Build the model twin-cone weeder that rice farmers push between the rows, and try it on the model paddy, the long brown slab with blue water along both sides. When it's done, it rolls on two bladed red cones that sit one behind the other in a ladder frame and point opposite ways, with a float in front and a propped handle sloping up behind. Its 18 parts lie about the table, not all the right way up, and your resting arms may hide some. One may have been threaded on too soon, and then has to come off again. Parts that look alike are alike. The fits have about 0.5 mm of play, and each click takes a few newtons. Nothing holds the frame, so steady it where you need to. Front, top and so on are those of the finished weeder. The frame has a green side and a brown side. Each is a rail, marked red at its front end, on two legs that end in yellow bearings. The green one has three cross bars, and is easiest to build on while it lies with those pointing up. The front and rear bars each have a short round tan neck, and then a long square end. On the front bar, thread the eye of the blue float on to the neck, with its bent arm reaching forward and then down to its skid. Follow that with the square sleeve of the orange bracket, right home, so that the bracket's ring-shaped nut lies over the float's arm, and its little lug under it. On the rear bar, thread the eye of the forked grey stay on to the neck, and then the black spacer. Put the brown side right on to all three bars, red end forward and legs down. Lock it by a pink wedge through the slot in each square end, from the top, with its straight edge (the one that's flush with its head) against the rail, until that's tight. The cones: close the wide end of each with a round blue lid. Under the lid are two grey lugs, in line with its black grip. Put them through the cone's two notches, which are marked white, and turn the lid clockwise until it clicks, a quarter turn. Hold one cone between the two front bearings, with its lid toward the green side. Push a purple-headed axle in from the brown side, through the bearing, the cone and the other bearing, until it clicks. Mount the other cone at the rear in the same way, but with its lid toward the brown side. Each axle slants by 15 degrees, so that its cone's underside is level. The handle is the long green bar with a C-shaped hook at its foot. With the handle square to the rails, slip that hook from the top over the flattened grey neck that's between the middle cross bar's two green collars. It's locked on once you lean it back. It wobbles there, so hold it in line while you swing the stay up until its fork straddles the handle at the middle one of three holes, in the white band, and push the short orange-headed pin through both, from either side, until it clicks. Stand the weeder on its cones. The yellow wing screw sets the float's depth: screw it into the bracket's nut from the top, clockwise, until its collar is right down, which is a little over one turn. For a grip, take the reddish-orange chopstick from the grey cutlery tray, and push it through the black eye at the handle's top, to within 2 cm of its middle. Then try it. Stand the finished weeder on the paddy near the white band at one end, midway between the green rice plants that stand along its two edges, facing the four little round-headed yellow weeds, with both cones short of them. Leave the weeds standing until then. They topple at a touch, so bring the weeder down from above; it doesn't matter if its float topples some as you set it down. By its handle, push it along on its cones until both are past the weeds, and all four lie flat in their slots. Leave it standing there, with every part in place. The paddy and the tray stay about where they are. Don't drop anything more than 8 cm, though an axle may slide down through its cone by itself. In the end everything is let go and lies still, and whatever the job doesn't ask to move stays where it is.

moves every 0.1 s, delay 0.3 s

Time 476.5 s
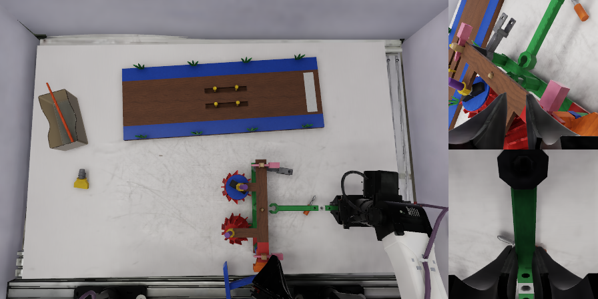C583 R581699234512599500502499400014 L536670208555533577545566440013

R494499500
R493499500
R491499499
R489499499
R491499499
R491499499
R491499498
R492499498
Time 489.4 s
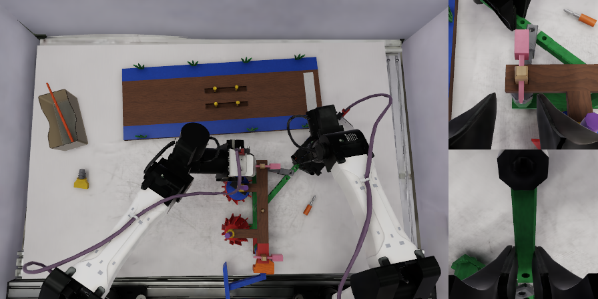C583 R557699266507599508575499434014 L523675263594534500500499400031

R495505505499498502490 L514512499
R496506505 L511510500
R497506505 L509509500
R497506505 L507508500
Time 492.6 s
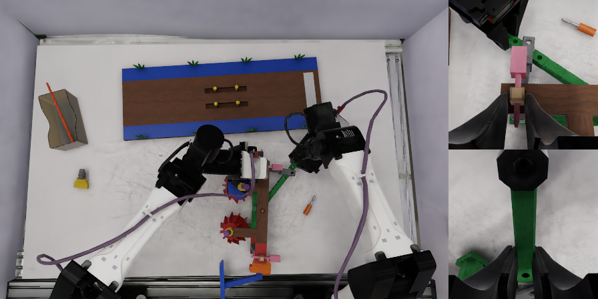C583 R556700267506600507578500437014 L530677262594534497496500400012

L499505498
L499505498
L499505498
L499505498
L499505498
L499505498
R500497501502500499490 L499505499
R500496502503500498490 L499505499
R503495500503502498490 L499505498
R505494499502503498490 L499505498
R505494498502504499490 L499505498
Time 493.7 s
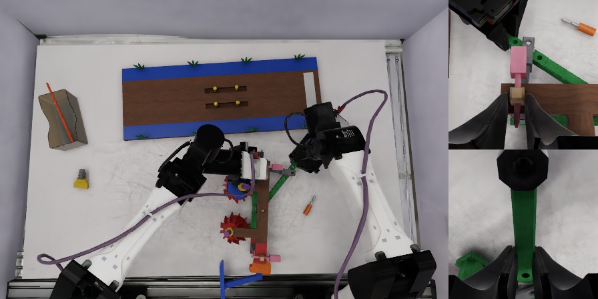C583 R556700267506600506577499437014 L530677262594534496496501400012

R506493497502505499490 L499505499
R507493495502506499490 L499505499
R507493494502506499490 L499505499
R505493496502504499490 L499505499
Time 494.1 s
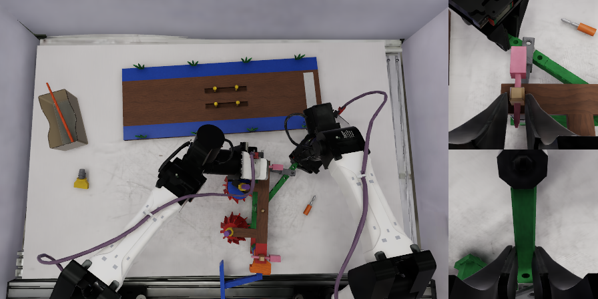C583 R556700267507600507577499436014 L530677262594534496496501400012

R503493498502503499490 L499505499
R502493499 L499505499
R502493499 L499505499
R502493499 L499505499
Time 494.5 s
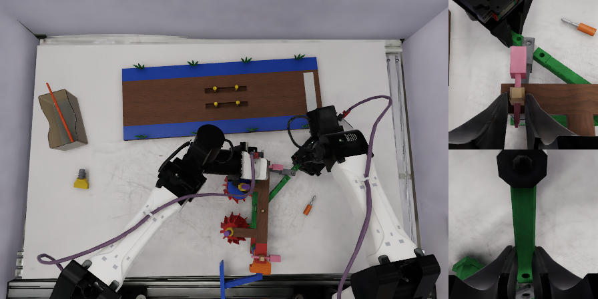C583 R558700266507600507574499433014 L530677262594534496496501400012

R502493500 L499505499
R501493501 L499505499
R500494501 L499505499
R500494502 L499505499
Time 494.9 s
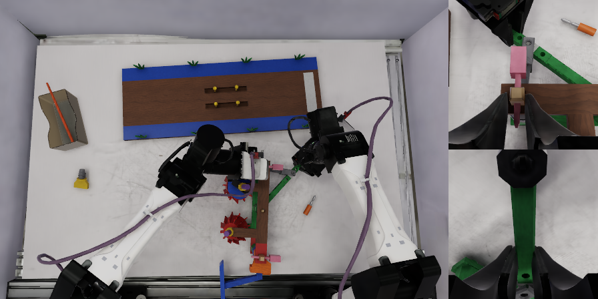C583 R558700265508599507573498431014 L530677262594534496496501400012

R500494502 L499505499
R500495502 L499505499
R499496502 L499505499
R498497502 L499505499
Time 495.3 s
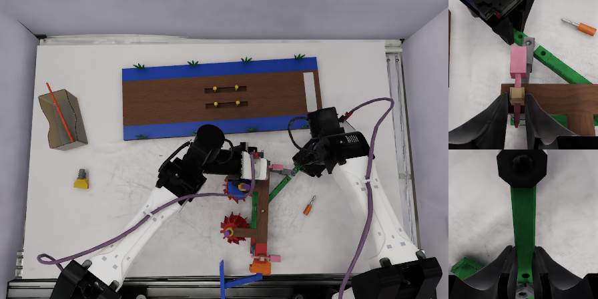C583 R559700265509599507572498431014 L530677262594534496496501400012

R499497501 L499505499
R499497502 L499505499
R499497502 L499505499
R499498502 L499505499
R499498502 L499505499
R499498502 L499505499
R499498502 L499505499
R499499502 L499505499
R499498502 L499505499
R499499501 L499505499
L499505499
L499505499
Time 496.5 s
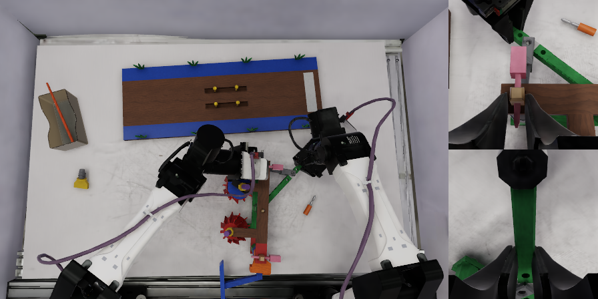C583 R559699265509599508572499431014 L530677262594534496496501400012

L499505499
R498500501500499501490 L499505499
R496500501500498501490 L499505499
R497501501 L499505499
R499503501499499501490 L499505499
R500504500499500501515 L499505499
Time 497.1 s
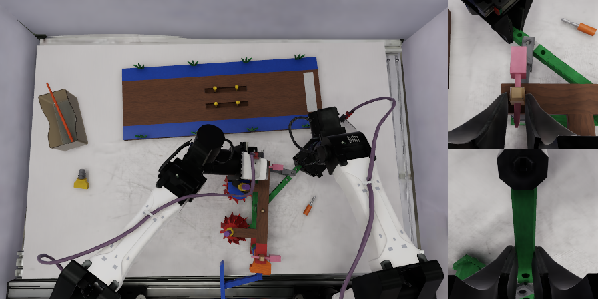C583 R558699265508599508573499432014 L530677262594534496496501400012

R501505500498500502515 L499505499
R500505500498500501514 L499505499
R501507498 L499505499
R503508497 L499505499
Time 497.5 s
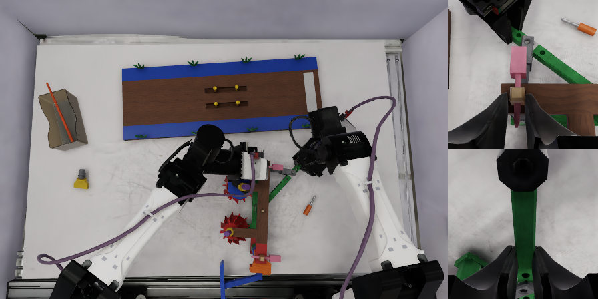C583 R558698266507599508574501432020 L530677262594534496496501400012

R503509496497500498500 L499505499
R503509496497500498500 L499505499
R503509496497500498500 L499505499
R503509496497500498500 L499505499
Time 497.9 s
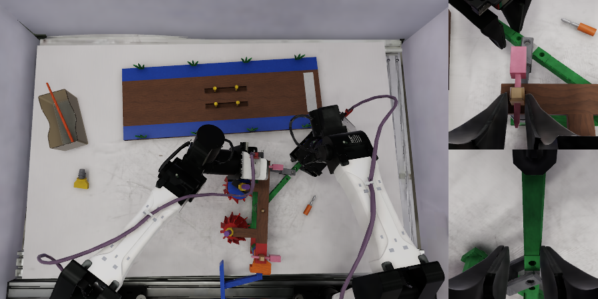C583 R557697266505599509574503432027 L530677262594534496495501400012

R503509496497500499500 L499505499
R503509496497500499500 L499505499
R503509496497500499500 L499505499
R503508496497500499500 L499505499
R503507498 L499505499
R502505499 L499505499
R502502499 L499505499
L499505499
L499505499
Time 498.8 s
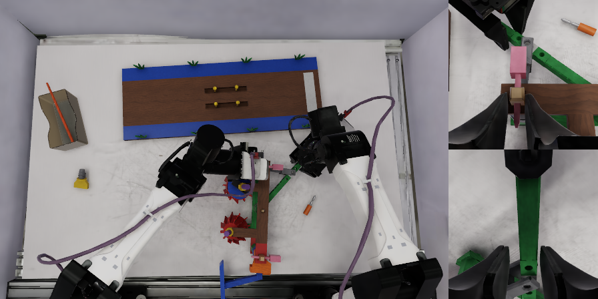C583 R557699266506600507574500432027 L530677262594534496495501400012

L499505499
L499505499
R499480499 L499505499
R498462498501500499500 L499505499
R499453483508509493500 L499505499
R499449471517517487500 L499505499
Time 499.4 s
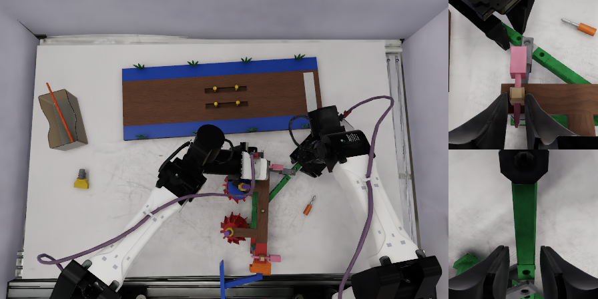C583 R558700265506600506574500432027 L530677262594534496495502400012

R503460449524519484505 L499505499
R502466442531516483505 L499505499
R502485449535505482505 L499505499
R502502458536497480500 L499505499
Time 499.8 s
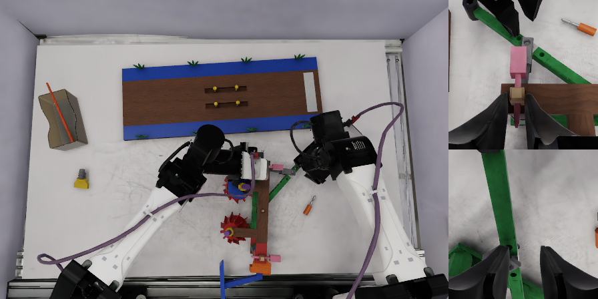C583 R559693258514599508569496428028 L530677262594534496495502400012

R499518468532485478500 L499505499
R497524474529477477500 L499505499
R500522482524478482500 L499505499
R501518486520481487500 L499505499
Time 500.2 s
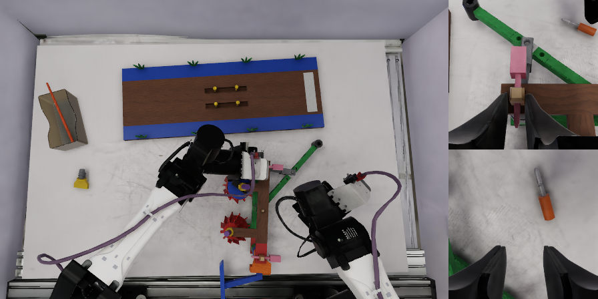C583 R561691234531590531570500429032 L530677262594534496495502400012

R500504499515489493500 L499505499
R497495508512495497500 L499505499
R495490513510498500500 L499505499
R495490512508499501500 L499505499
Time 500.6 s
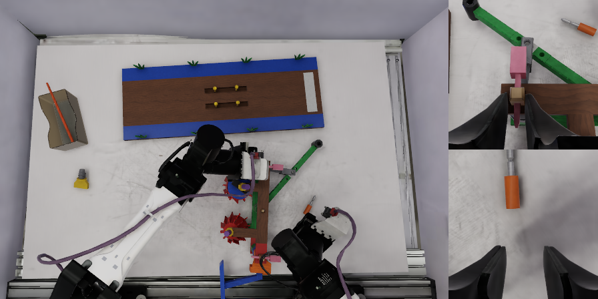C583 R563703221537576553586495449032 L530677262594534496495502400012

R495492509507499501500 L499505499
R496492507506499501500 L499505499
R496493506505499501500 L499505499
R497495504504500501500 L499505499
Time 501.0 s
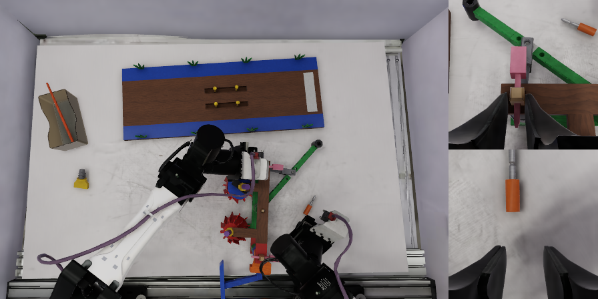C583 R562702223536574557586496450032 L530677262594534496495502400012

R499497503 L499505499
L499505499
L499505499
L499505499
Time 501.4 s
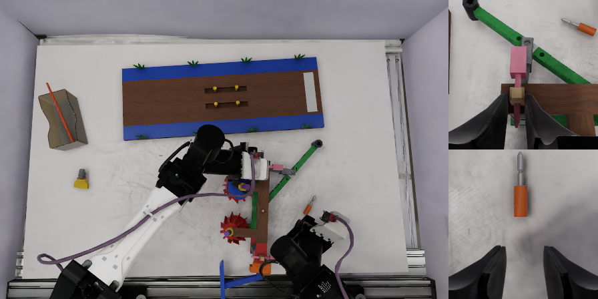C583 R562701224535571560587499450032 L530677262594534496495502400012

L499505499
R500506510501499501500 L499505499
R500511518502498501500 L499505499
R501515523502497501500 L499505499
R501517522501496501500 L499505499
R499514517500496501500 L499505499
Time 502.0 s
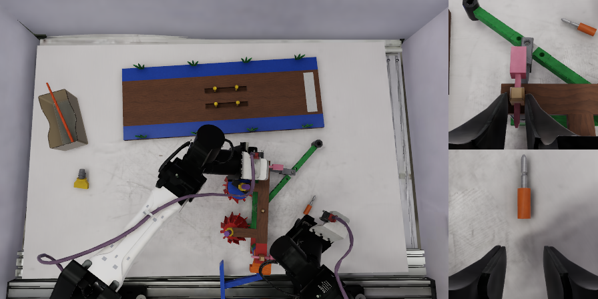C583 R561701227534570563587502451032 L530677262594534496495502400012

R499513511499497502500 L499505499
R500514505497498501500 L499505499
R503517501495499501500 L499505499
R504518498494499501500 L499505499
